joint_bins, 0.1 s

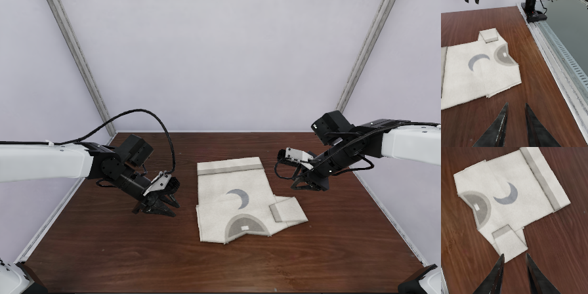R joints 23 85 62 -45 -18 -45, 287 -220 136, 20 42 -88, 94 -33 6, 32. L joints -31 91 53 -34 47 64, 207 135 117, -18 -74 -65, -97 23 1, 26. Camera -79 6 575, 77 0 -63, 0 -100 0

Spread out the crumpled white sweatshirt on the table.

136 129 126 129 137 151 91 128 128 128 128 128 128 72
